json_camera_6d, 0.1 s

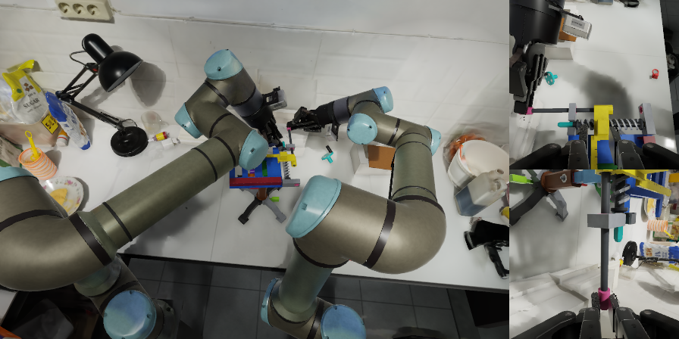R 127 -152 1033, -77 14 62, -62 -38 -68, 12. L 68 -88 886, 47 45 76, 4 85 -53, 25. Camera 1053, 2 -56 -83
{"right": {"position": [0.127, -0.152, 1.033], "rotation": [-0.143, 0.913, -0.382, -0.619, -0.384, -0.685], "gripper": 0.012}, "left": {"position": [0.068, -0.088, 0.886], "rotation": [0.884, -0.278, -0.376, 0.042, 0.848, -0.529], "gripper": 0.025}}

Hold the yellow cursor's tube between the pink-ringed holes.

{"right": {"position": [0.127, -0.150, 1.031], "rotation": [-0.144, 0.912, -0.384, -0.619, -0.386, -0.684], "gripper": 0.000}, "left": {"position": [0.068, -0.088, 0.886], "rotation": [0.884, -0.278, -0.376, 0.042, 0.848, -0.529], "gripper": 0.026}}
